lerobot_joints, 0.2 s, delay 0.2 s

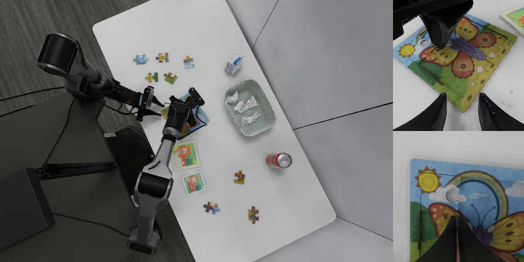R joints 51 133 -101 -2 50 35, 319 81 27, 15 18 -97, 29 -95 -13, 0. L joints -35 98 -10 1 -42 3, 223 122 36, 56 -48 -67, -67 -74 -2, 30. Camera 275 -124 1032, 5 10 -99, 91 -40 1
{"right_j1.pos": 50.8, "right_j2.pos": 133.0, "right_j3.pos": -101.1, "right_j4.pos": -1.9, "right_j5.pos": 50.4, "right_j6.pos": 35.2, "right_grip.pos": 0, "left_j1.pos": -35.2, "left_j2.pos": 98.0, "left_j3.pos": -9.6, "left_j4.pos": 1.4, "left_j5.pos": -41.7, "left_j6.pos": 2.7, "left_grip.pos": 30}

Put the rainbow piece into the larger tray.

{"right_j1.pos": 49.7, "right_j2.pos": 117.2, "right_j3.pos": -66.7, "right_j4.pos": -4.0, "right_j5.pos": 13.5, "right_j6.pos": 23.7, "right_grip.pos": 0, "left_j1.pos": -22.0, "left_j2.pos": 76.8, "left_j3.pos": -9.5, "left_j4.pos": -2.0, "left_j5.pos": -16.5, "left_j6.pos": 28.4, "left_grip.pos": 73}
